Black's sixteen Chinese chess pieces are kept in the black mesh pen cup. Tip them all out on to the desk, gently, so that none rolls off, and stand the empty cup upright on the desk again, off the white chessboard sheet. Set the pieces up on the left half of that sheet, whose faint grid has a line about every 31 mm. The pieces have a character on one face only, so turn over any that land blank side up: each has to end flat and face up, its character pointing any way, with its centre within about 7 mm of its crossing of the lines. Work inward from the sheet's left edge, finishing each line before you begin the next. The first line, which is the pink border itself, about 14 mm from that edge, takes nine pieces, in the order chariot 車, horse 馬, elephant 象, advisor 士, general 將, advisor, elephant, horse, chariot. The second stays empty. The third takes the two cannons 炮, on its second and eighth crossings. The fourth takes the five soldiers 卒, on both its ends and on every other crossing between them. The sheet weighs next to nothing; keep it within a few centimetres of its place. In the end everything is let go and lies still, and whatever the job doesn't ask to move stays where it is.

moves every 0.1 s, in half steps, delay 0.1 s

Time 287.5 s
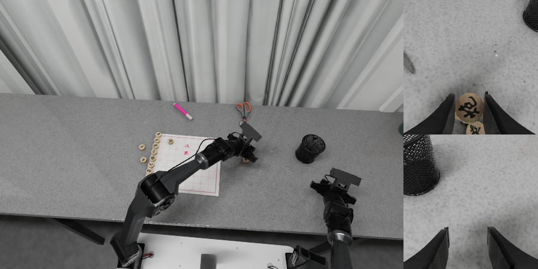C556 R620709337533564570590500457036 L548706376557568546563500422025

L336488508496476502500
L329498494496474502500
L326510480494474502500
L326524469494472504500
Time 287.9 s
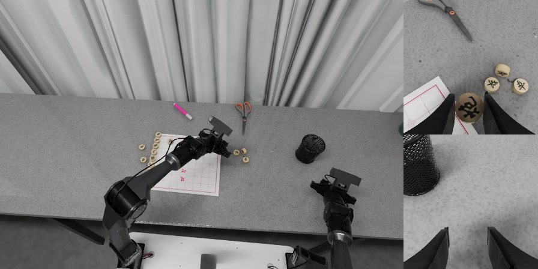C556 R620709337533564570590500457036 L519700376549569553573500432025

L333538456492472504500
L340552446490472505500
L352564439490474505500
L368572434490476505500
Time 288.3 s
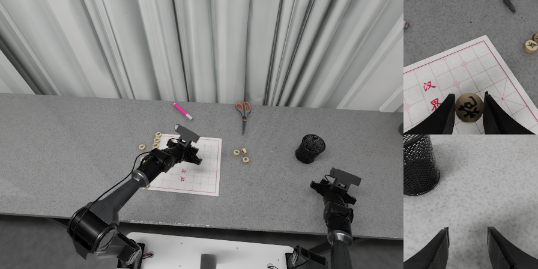C556 R620709337533564570590500457036 L490700367539570560583501445025

L386578435488478505500
L402582438488478503500
L421582445488480503500
L437578454486484503500
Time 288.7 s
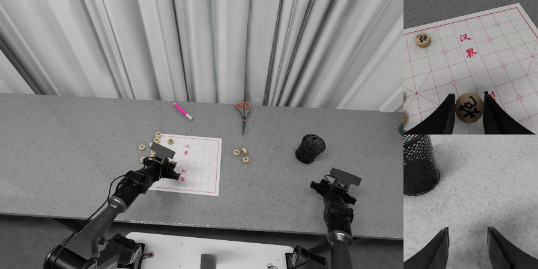C556 R620709337533564570590500457036 L470706355531570564590501456025

L454570467486488503500
L473560480486492503500
L488550493486496503500
L496544502486496503500
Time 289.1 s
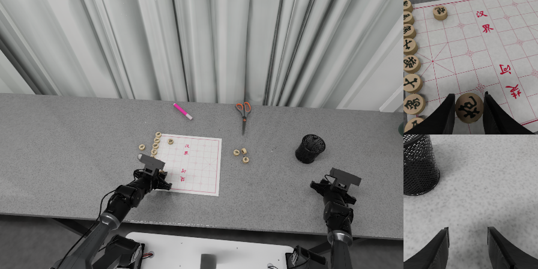C556 R620709337533564570590500457036 L462711348527570566592500461025

L498542506486498503500
L500542506486498503500
L500542504486498505500
L500542504486498503500
L498540504486498503500
